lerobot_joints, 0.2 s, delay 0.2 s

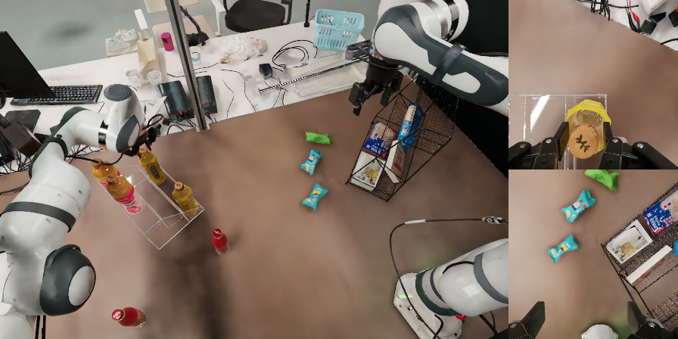R joints 8 -2 1 -93 -1 83 4, 497 -456 450, -16 -3 -99, 5 -100 2, 88. L joints -20 48 -4 -59 15 115 -56, 764 263 202, 19 11 -98, 48 -88 0, 42. Camera 52 55 1047, 50 -17 -85, -31 -95 0
{"right_j1.pos": 7.8, "right_j2.pos": -1.5, "right_j3.pos": 0.5, "right_j4.pos": -93.3, "right_j5.pos": -0.9, "right_j6.pos": 82.6, "right_j7.pos": 4.4, "right_grip.pos": 100, "left_j1.pos": -20.3, "left_j2.pos": 48.1, "left_j3.pos": -4.5, "left_j4.pos": -59.4, "left_j5.pos": 15.4, "left_j6.pos": 114.9, "left_j7.pos": -56.4, "left_grip.pos": 48}

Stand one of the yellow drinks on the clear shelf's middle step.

{"right_j1.pos": 7.8, "right_j2.pos": -1.5, "right_j3.pos": 0.5, "right_j4.pos": -93.3, "right_j5.pos": -0.9, "right_j6.pos": 82.6, "right_j7.pos": 4.4, "right_grip.pos": 100, "left_j1.pos": -20.1, "left_j2.pos": 46.9, "left_j3.pos": -4.5, "left_j4.pos": -61.5, "left_j5.pos": 15.5, "left_j6.pos": 115.8, "left_j7.pos": -56.5, "left_grip.pos": 0}
